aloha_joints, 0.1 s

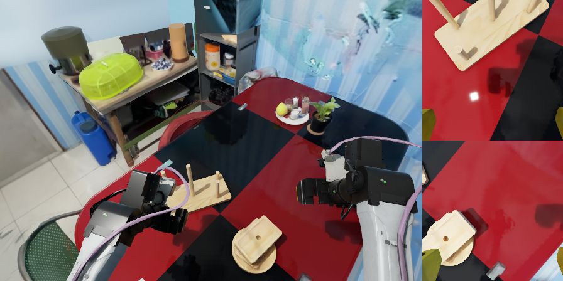R joints -13 77 97 -83 -7 -11, 273 -275 299, 46 2 -89, -1 -100 -2, 94. L joints -14 63 72 -69 1 1, 244 165 244, 48 -14 -86, -27 -96 0, 94. Camera -49 4 852, 69 4 -72, 2 -100 -3
[-0.251, 1.100, 1.260, -1.204, 0.012, 0.014, 1.00, -0.230, 1.340, 1.688, -1.455, -0.122, -0.190, 1.00]

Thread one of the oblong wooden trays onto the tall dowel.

[-0.418, 1.057, 1.137, -1.028, -0.048, -0.072, 1.00, -0.230, 1.340, 1.688, -1.455, -0.122, -0.190, 1.00]
